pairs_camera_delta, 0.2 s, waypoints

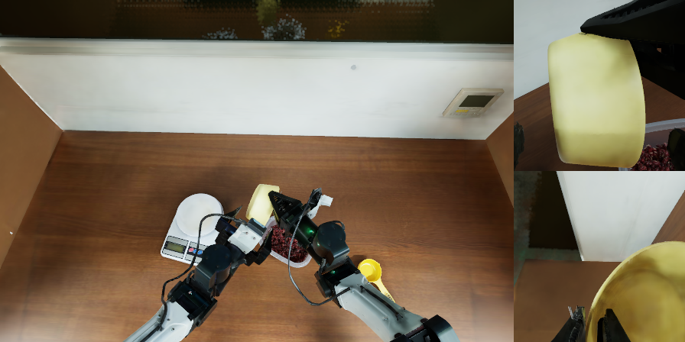R 40 64 753, -63 -67 39, -1 51 86, 6. L -7 127 758, 48 -60 64, 82 57 -8, 95. Camera 941, 0 -50 -87

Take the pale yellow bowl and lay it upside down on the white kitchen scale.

R: grip=-6 | L: position x=+1 y=-2 z=-1 rotation rx=+0.5 ry=+0.3 rz=+0.2 grip=+1
